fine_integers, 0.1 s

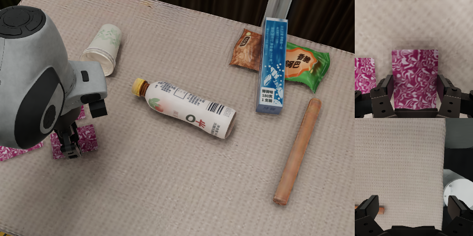R 325 -245 290, -2 -1 -100, -100 -2 2, 85. L 384 326 31, -2 0 -100, -77 -63 2, 53. Camera 151 7 751, 43 18 -88, 40 -92 0
32523,-24476,29032,22306,-21859,-63,8493,38449,32571,3068,28284,-13372,-310,5258

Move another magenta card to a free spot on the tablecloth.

32520,-24478,29028,22306,-21858,-64,8493,38031,31877,2856,28412,-13413,49,4002
